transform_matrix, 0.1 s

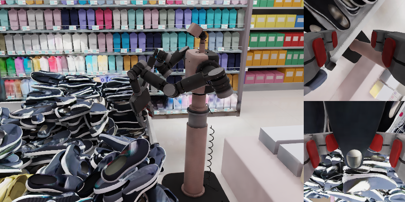R 477 -43 317, 41 11 -91, -13 99 6, 41. L 383 112 262, -25 -40 -88, -67 -59 45, 85. Camera 525 1774 1015, -10 -93 -34, -99 10 0
right matrix: -0.902 -0.135 0.410 0.477 -0.096 0.989 0.114 -0.043 -0.421 0.064 -0.905 0.317; gripper: 0.041
left matrix: 0.699 -0.671 -0.246 0.383 -0.705 -0.588 -0.397 0.112 0.121 0.451 -0.884 0.262; gripper: 0.085

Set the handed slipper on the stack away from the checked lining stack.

right matrix: -0.900 -0.016 0.435 0.480 0.016 0.997 0.071 -0.043 -0.435 0.072 -0.897 0.317; gripper: 0.002
left matrix: 0.742 -0.625 -0.243 0.385 -0.663 -0.630 -0.405 0.111 0.100 0.462 -0.881 0.261; gripper: 0.086
